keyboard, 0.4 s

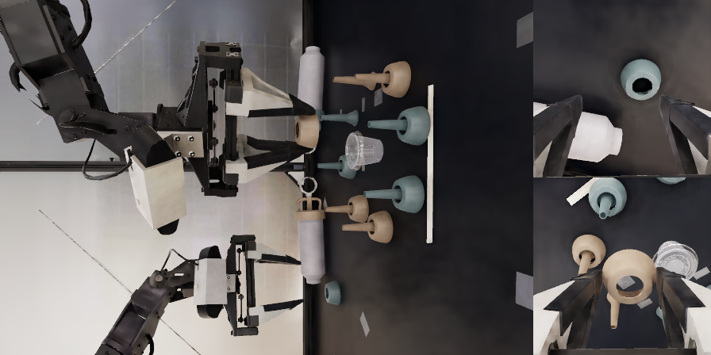R -367 86 43, 0 100 1, -58 0 -82, 37. L -572 125 -179, 0 100 0, 35 0 -94, 53. Camera 198, -99 14 -2, 14 99 0

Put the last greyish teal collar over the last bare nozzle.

R> a33 f4 w45 e4 x11 L> a4 f17 s14 e4
